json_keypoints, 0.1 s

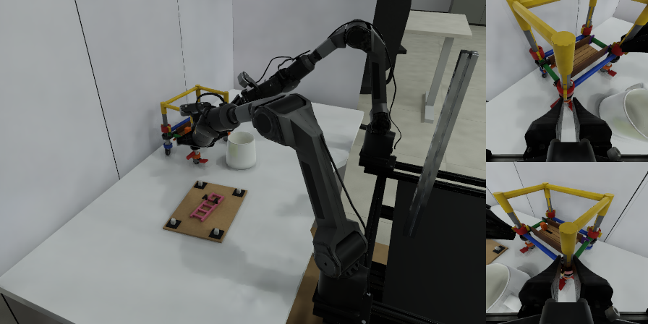R 469 -162 113, 76 45 -48, 51 -86 -1, 18. L 475 28 90, 51 -52 -69, -71 -70 0, 15. Camera -31 842 643, 34 -77 -55, -91 -41 0
{"right": {"points": [378.3, -215.4, 170.0, 459.4, -145.3, 112.8, 478.7, -178.2, 112.5]}, "left": {"points": [414.4, 89.7, 172.7, 462.7, 15.5, 89.8, 487.8, 40.0, 89.9]}}

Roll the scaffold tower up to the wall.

{"right": {"points": [383.0, -216.0, 140.4, 460.7, -150.3, 74.8, 477.3, -178.1, 74.6]}, "left": {"points": [415.3, 78.7, 152.5, 466.0, 9.3, 68.0, 483.1, 25.9, 67.9]}}
